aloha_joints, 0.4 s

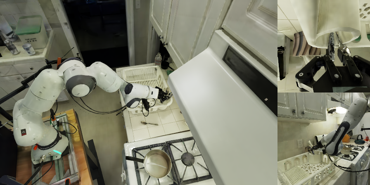R joints 4 44 -6 -107 8 209 3, 804 -41 140, 83 -9 -55, 14 99 5, 28. Camera 328 -537 966, 28 57 -77, 90 -44 0
[0.071, 0.771, -0.102, -1.869, 0.141, 3.650, 0.056, 0.33]

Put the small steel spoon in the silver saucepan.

[0.085, 0.573, -0.125, -2.042, 0.161, 3.504, 0.045, 0.34]
